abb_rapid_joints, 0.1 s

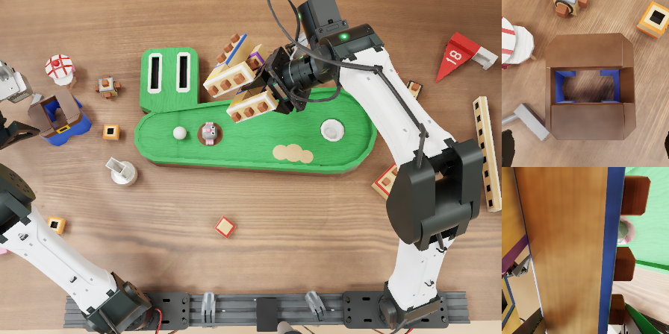R joints 20 118 102 -56 -46 57, 388 19 178, -3 75 -66, -51 -58 -64, 43. L joints 41 136 127 -86 29 104, 387 483 116, 27 -41 -87, -87 -49 -4, 98. Camera 32 22 907, 28 1 -96, -1 -100 -1
T_ROB_R: MoveAbsJ [20.0,117.8,102.0,-55.6,-45.6,57.2], vmax, fine, tool0;
T_ROB_R: g_MoveTo 42.8;
T_ROB_L: MoveAbsJ [40.6,135.9,127.4,-86.0,28.7,104.3], vmax, fine, tool0;
T_ROB_L: g_MoveTo 98.1;

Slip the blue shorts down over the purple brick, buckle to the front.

T_ROB_R: g_MoveTo 29.9;
T_ROB_L: MoveAbsJ [40.6,138.0,126.9,-85.9,28.6,104.3], vmax, fine, tool0;
T_ROB_L: g_MoveTo 98.3;
